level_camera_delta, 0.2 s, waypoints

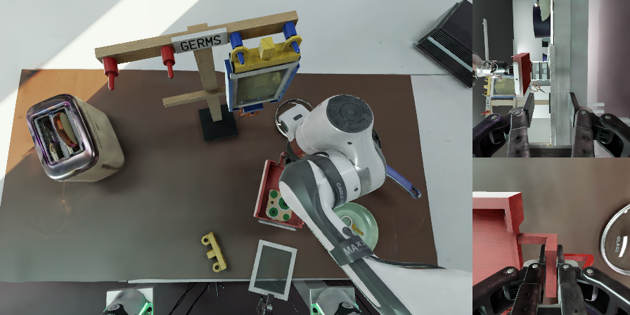R 181 631 103, 0 100 -4, 23 4 97, 12. L 132 759 -371, 28 1 96, -1 100 -1, 46. Camera 763, 2 99 15, 100 -2 0

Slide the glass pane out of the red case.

R500500500500500500488 L488484467501499500499
